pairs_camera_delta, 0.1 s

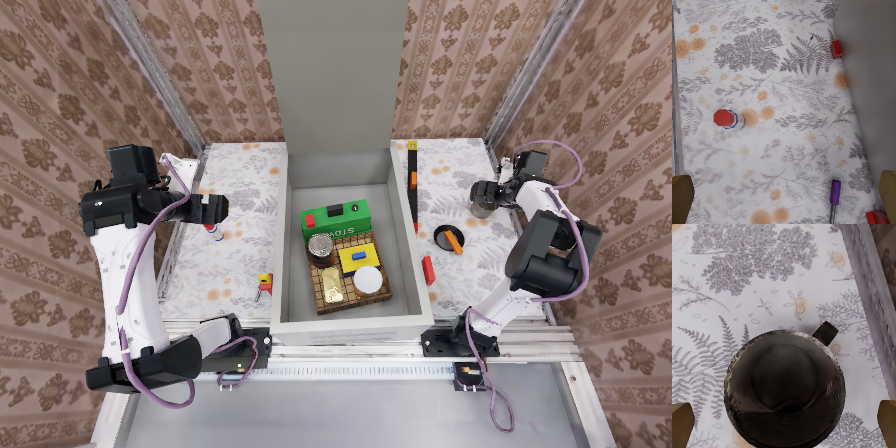R 490 -83 894, 14 -1 99, 97 18 -14, 93. L -310 -44 661, 10 -8 99, 99 10 -9, 92. Camera 845, -3 -50 -87

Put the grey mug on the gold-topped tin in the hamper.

R: position x=-1 y=+7 z=+19 rotation rx=-0.2 ry=-0.7 rz=-0.2 grip=+1 | L: position x=+0 y=+0 z=+0 grip=+1
